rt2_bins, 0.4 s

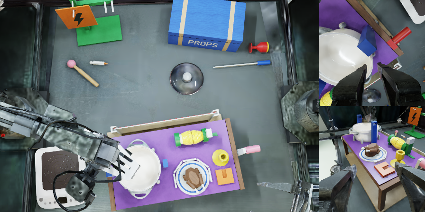R -241 -219 202, 34 94 -9, 94 -34 1, 63. L -130 123 195, -5 -3 -100, 56 82 -5, 17. Camera -163 12 949, 21 1 -98, -2 -100 -1

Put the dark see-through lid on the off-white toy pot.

0 128 128 128 128 128 128 1 129 128 128 128 128 128 186
